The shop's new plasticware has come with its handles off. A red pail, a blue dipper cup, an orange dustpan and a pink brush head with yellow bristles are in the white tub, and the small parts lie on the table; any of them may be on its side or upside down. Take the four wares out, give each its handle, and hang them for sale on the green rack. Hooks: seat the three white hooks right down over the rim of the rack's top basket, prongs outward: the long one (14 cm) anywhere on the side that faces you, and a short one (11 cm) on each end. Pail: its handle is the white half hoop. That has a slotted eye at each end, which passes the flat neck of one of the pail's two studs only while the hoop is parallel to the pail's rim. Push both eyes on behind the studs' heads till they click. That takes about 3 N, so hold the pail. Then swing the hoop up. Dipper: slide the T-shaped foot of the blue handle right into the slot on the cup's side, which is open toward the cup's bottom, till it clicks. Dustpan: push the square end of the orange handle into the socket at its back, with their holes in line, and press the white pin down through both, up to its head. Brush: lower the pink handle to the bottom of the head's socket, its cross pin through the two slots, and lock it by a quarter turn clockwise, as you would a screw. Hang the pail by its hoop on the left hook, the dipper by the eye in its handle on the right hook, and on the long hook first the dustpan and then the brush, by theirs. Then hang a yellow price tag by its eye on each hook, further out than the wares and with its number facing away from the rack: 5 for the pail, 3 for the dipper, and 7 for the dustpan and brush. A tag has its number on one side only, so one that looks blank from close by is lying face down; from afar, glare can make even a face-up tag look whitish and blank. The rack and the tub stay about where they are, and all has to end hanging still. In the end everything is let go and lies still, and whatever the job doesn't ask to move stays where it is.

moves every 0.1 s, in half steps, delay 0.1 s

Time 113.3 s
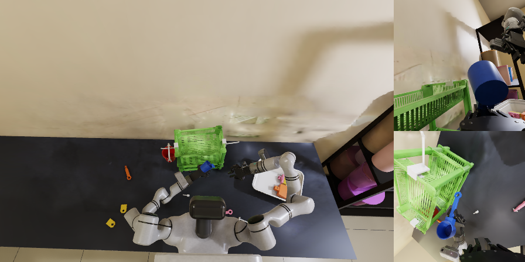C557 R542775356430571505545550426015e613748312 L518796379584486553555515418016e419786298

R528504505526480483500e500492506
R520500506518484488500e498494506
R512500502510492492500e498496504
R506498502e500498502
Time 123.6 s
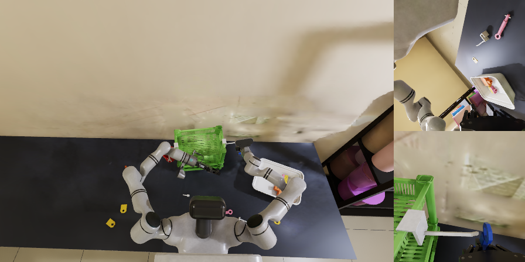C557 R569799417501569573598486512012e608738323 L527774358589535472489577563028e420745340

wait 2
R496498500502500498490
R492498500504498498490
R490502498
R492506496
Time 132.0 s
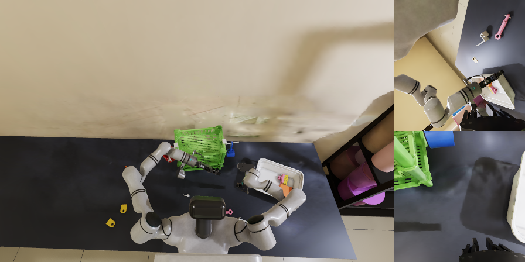C557 R569836350500600508599500489022e610754313 L527774358589535472489577563028e420745340

R466518307441518527500e512538432
R463500357455514523500e507528448
R472496417474510515500e503516468
R485498468490504508500e502506486
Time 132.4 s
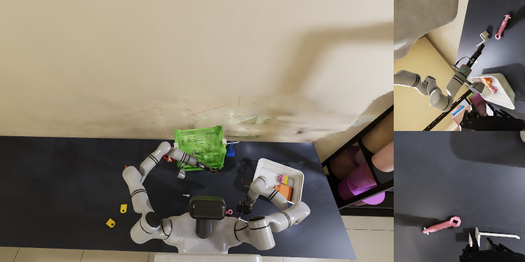C557 R564840315483594472597510476022e613760301 L527774358589535472489577563028e420745340

R494498494
R496498502
hold
hold
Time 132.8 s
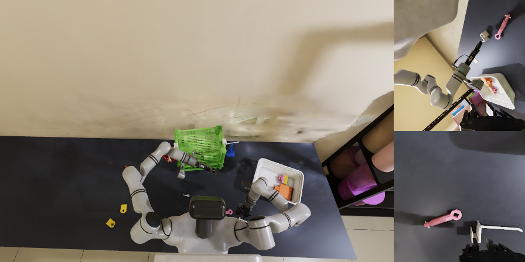C557 R563840313481593469596511475022e613761299 L527774358589535472489577563028e420745340

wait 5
R498512496500498500522
R494522492500498500522
R492528488498498500515
R492522492
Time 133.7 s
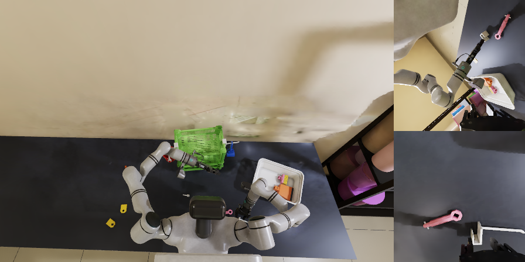C557 R562842312481593469596511475042e613762299 L527774358589535472489577563028e420745340

R492522492
R492526490
R494528488
R494528488
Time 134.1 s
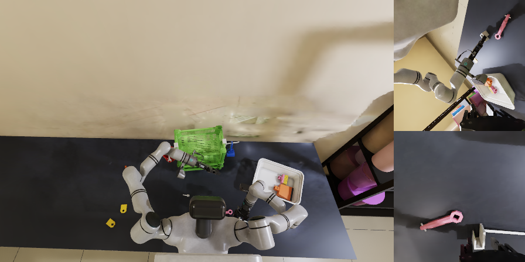C557 R561847310481593469596511476044e611765298 L527774358589535472489577563028e420745340

R494520492
R494514494
R496510496
R498506496500500500460
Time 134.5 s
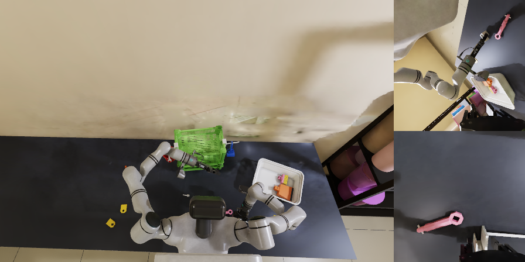C557 R560851309481593469596511476044e611767296 L527774358589535472489577563028e420745340

R498504498500500500460
R498502498500500500468
R498502498500500500478
R498502498500500500478
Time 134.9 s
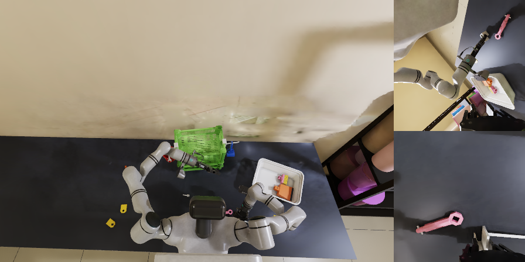C557 R560851309481593469596511476023e611767296 L527774358589535472489577563028e420745340

R498502498500500500477
R498486498
R498472498
R502450498
R502438500
R504434500
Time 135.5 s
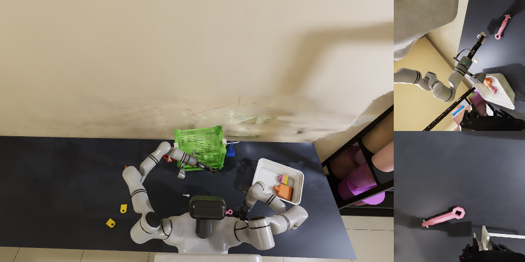C557 R559844309480593469596512475023e612764297 L527774358589535472489577563028e420745340

R504434500
R504460500
R504488500
hold
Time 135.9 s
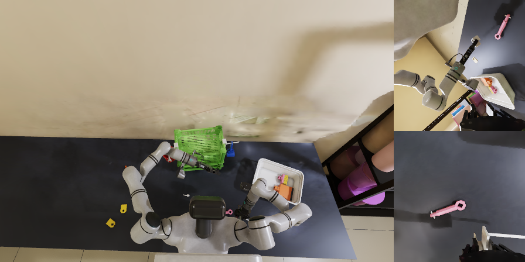C557 R560834309481593469596512475023e614760299 L527774358589535472489577563028e420745340

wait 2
R498498498498504500490e500500500
R486492494490520504490e500504496
R472480495478540508490e500508488
R456468495466558515490e498514482
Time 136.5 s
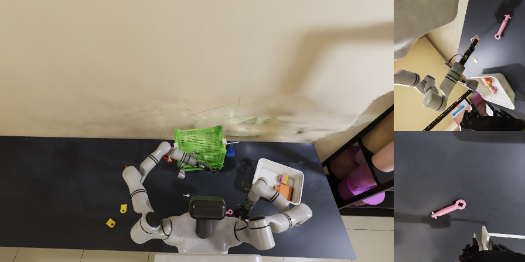C557 R559833309478592468594512469023e614760299 L527774358589535472489577563028e420745340

R438450503459572523490e497516476
R430430520451582531490e497518468
R433412542447588537490e497520466
R443394565445588543490e495520464
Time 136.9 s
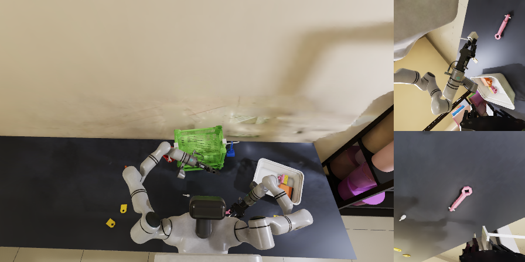C557 R548823311447576462565508425023e614762295 L527774358589535472489577563028e420745340

R464380587447584549490e495518464
R490372600451580555490e493518466
R518374602457572557490e493516466
R542384593463562553490e493514470
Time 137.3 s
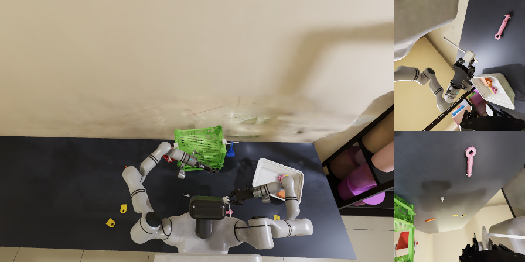C557 R540798328409539486509486401023e613766288 L527774358589535472489577563028e420745340

R554400579473550547490e493512476
R551426555483536536490e496508482
R535458529491520522490e496506490
R514484510496508510490e498504496
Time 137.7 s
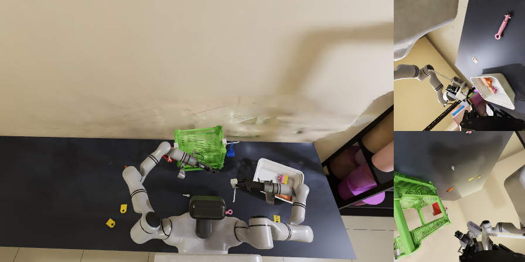C557 R550778345402508517481464409023e612768282 L527774358589535472489577563028e420745340

hold
hold
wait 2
L508496496508504498500e508502502
L528488485530518491500e526510507
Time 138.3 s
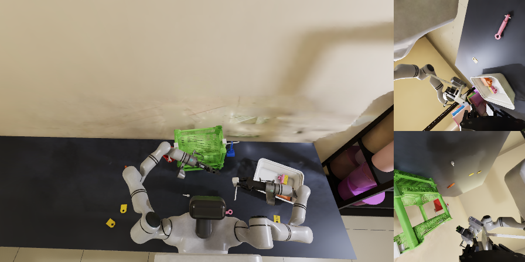C557 R552776346402504520480461410023e612768282 L527774358589535472489576564028e421746341

L547480473552532483500e548520513
L557478467558536479500e558524515
L553484469552532481500e556522511
L537490477534522487500e540514507
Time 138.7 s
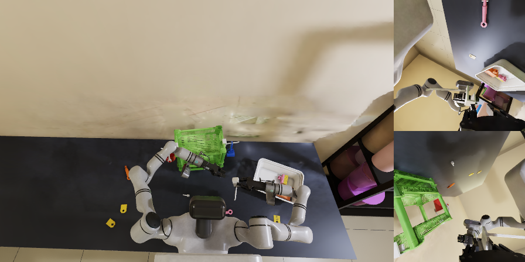C557 R552776346402504520480461410023e612768282 L536770354587536467513549586028e428749342

L516496488514510494500e518506502
L504500496
hold
hold
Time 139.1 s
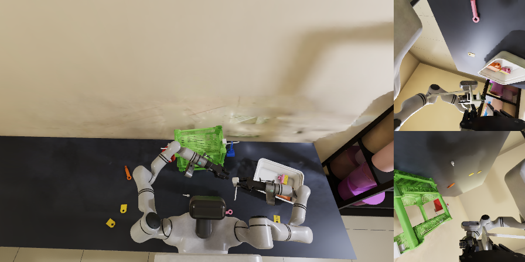C557 R552776346402504520480461410023e612768282 L539769352587536465521539590028e432750343

hold
L508504496498498500511
L514506492498498498511
L516508490498500498508
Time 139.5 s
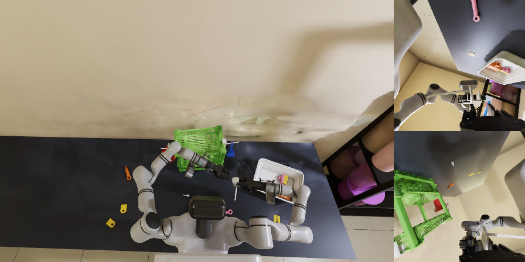C557 R552776346402504520480461410023e612768282 L540770351587535465520539590034e432751343

L512508492
L512506494
L512506496
L512506494
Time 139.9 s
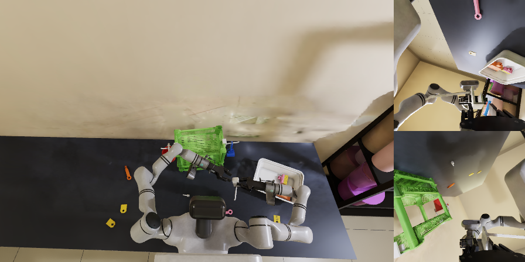C557 R552776346402504520480461410023e612768282 L542771350587534465520540590039e433752343

L512504494
L512504494
L510504494
L510504494
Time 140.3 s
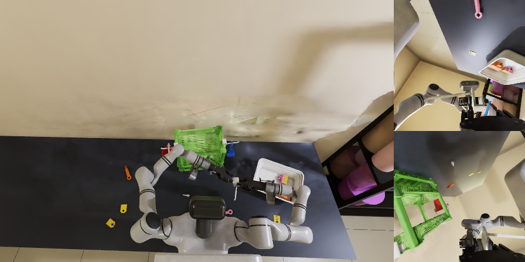C557 R552776346402504520480461410023e612768282 L544772349587534465520540590039e435753343

L510502496
L510502496
L510504496
L510506496
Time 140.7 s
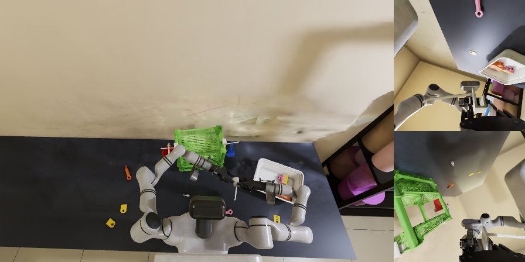C557 R552776346402504520480461410023e612768282 L546772349587534465521539590039e435753343

L510504496
L508502496
L508502496
L508504496
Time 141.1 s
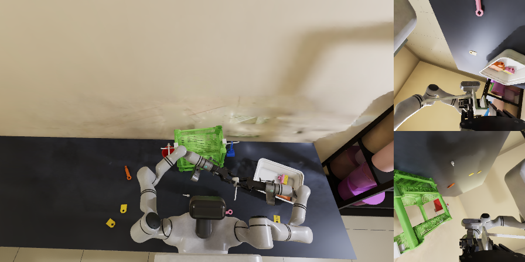C557 R552776346402504520480461410023e612768282 L547773348587534465520540590039e436754343

L506502496
L504500498500500498461
L502500498500500498461
L502500498500500500474
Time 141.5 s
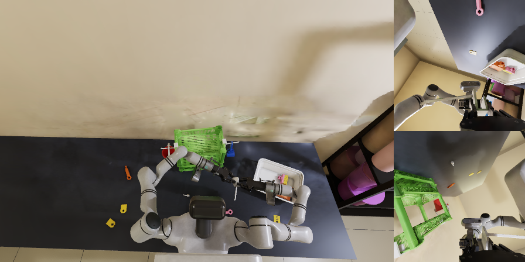C557 R552776346402504520480461410023e612768282 L548773348587534465521539590027e437754343

L502500498500500500478
L500500500500500500478
L500500500500500500478
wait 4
R500500500500500500514
R500500500500500500513
R500500500500500500511
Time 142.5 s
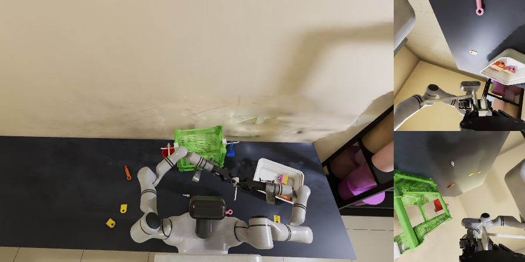C557 R552776346402504520480461410028e612768282 L548773348587534465521540590023e437754343

hold
hold
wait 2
R512500498
R524500495
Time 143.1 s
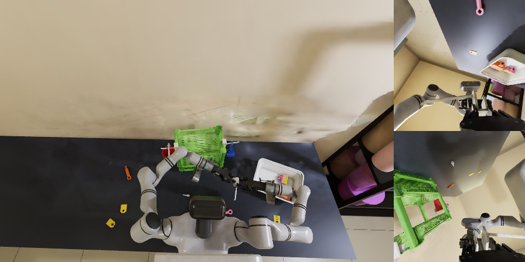C557 R552776346402504520480461410034e612768282 L548773348587534465521540590023e437754343

R528498495
R528498495
R526498493
R518498496
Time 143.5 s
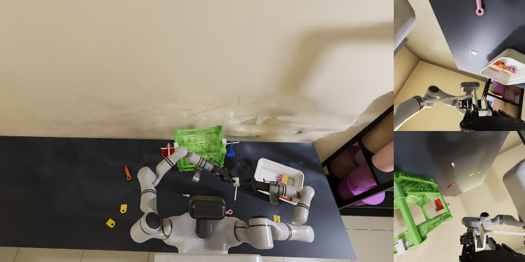C557 R557776345402503520480461410034e613766283 L548773348587534465521540590023e437754343

R536466493
R558432489
R540450493
R512486498
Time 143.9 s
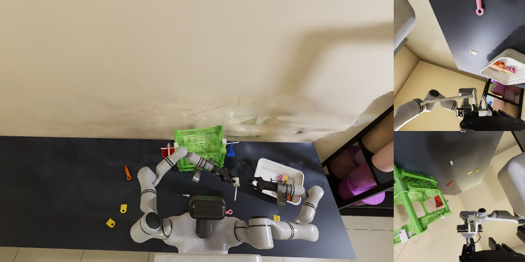C557 R565768344402503521480461410034e616762284 L548773348587534465521540590023e437754343

hold
hold
L481508530510496506490e492488504
L426522606530488521490e472458511
L354522687551478539490e452422515
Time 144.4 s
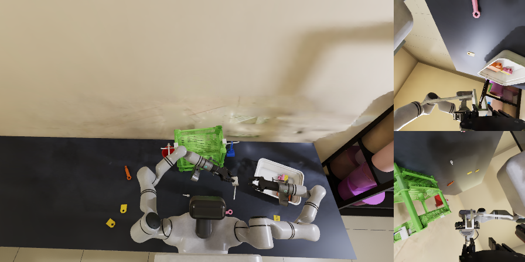C557 R566767343402503520480461410034e617761284 L545775352587539469518535592023e435752343

L303498719557470549490e440402509
L296470685549470545490e444406501
L353464615531480529490e462434495
L433480548512490514490e486470498
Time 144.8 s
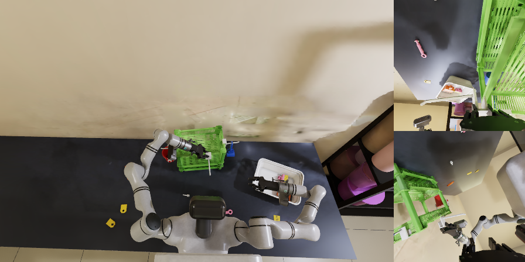C557 R566767343402504520480461410034e617760284 L509774389573568502494504600023e426736344

L486492508
hold
hold
hold
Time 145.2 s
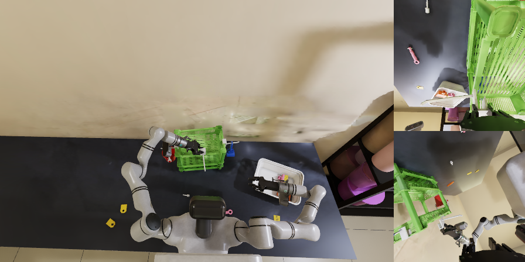C557 R566767343402504520480461410034e617760284 L505773393571571506492500600023e424733344

hold
L496502502
L496506502
L496510502
L496512500
L498508500
L500508500
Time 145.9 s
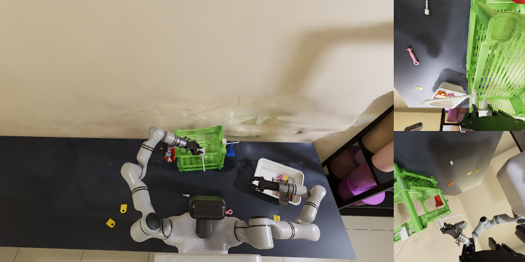C557 R566767343402504520480461410034e617760284 L503774393570571506491500600023e424734344

L502510502
L502512502
L500512502
L500512502
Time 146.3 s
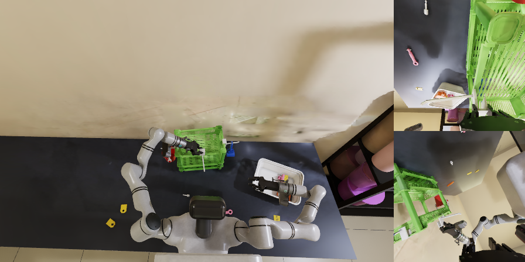C557 R566767343402504520480461410034e617760284 L504775393571571506491500600023e424735344

L500514502
L500514502
L500512502
L500510502
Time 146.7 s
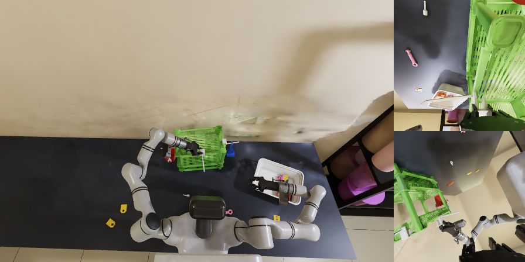C557 R566767343402504520480461410034e617760284 L504777394571571506491500600023e424736344

L500510502
L500512502
L500514502
L500514502
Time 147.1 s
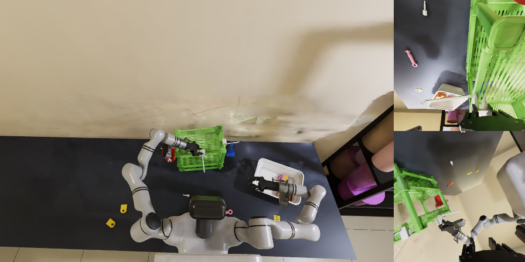C557 R566767343402504520480461410034e617760284 L504779394571570506491500600023e424737344

L500510502
L500510502
L500512500
L500514500
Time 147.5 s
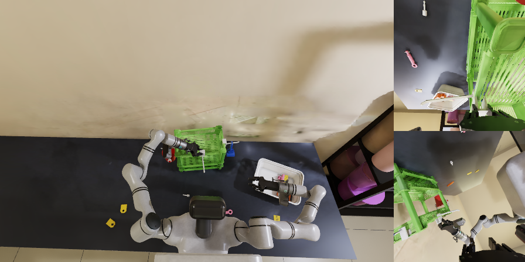C557 R566767343402504520480461410034e617760284 L504780394571570506491500600023e424738344

L500512500
L500512500
L500514500
L500514500
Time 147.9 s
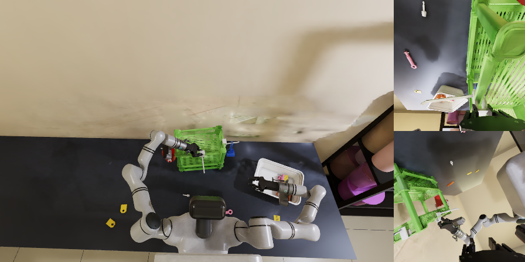C557 R566767343402504520480461410034e617760284 L504782394571571506491500600023e423739343

L500512500
L502510500
L502510500
L500512500
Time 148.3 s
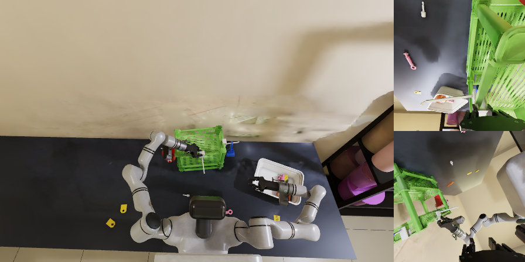C557 R566767343402504520480461410034e617760284 L504784394571571506491500600023e423740343

L500508500
L500508500
L502508500
L502510500
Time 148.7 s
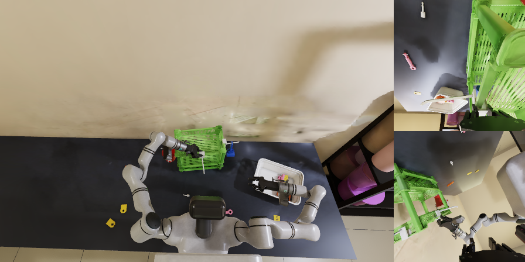C557 R566767343402504520480461410034e617760284 L503785394571571506491500600023e423741343

L500510500
L500510500
L500500500
hold
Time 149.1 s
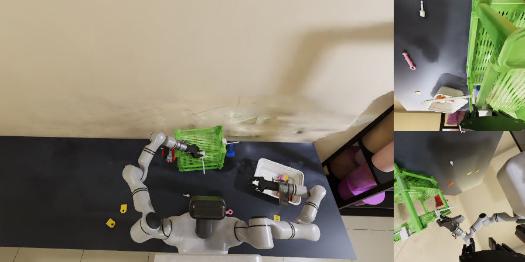C557 R566767343402504520480461410034e617760284 L504785394571570506491500600023e423741343

hold
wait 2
L500502500500500498514
L500502500500500498513
L500502500500500500512
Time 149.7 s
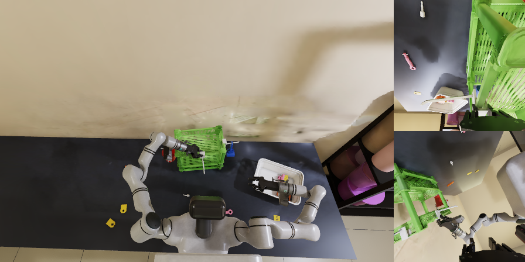C557 R566767343402504520480461410034e617760284 L504786394571570506491500600028e423741343

hold
hold
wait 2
L482480498
L462460497
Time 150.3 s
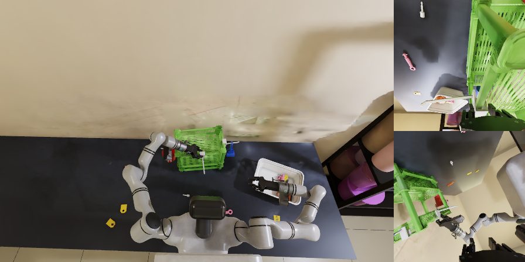C557 R566767343402504520480461410034e617760284 L503785393571570506491500600035e423741343

L458454499500500498505
L464466499500500498505
L480482498
L492494500
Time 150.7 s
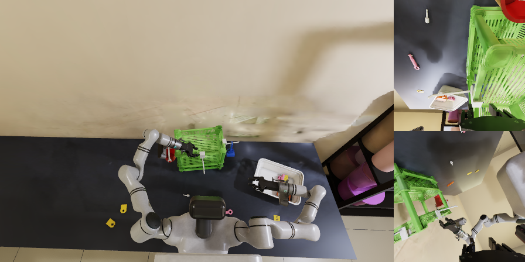C557 R566767343402504520480461410034e617760284 L497778393571570506492500600039e420737342

hold
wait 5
R502486506502500502500e500500504
R507446526508506512500e500500512
R515388546517510526500e499500522
